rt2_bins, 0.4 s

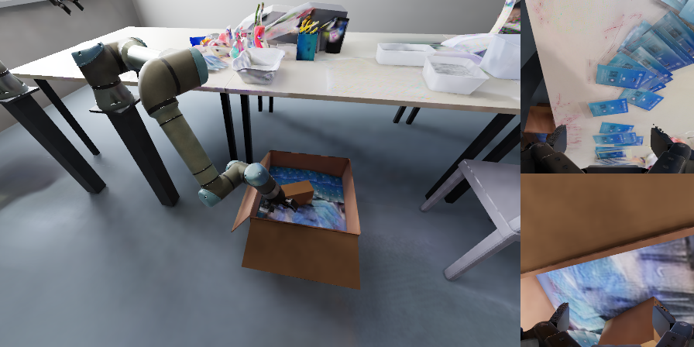R -185 -1124 -339, 22 -40 -89, 36 88 -30, 87. L 416 93 274, 3 -57 -82, 100 6 0, 88. Camera -739 -1131 450, 68 15 -72, 20 -98 -2

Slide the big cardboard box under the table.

0 89 109 143 107 144 173 0 128 128 128 128 128 128 1
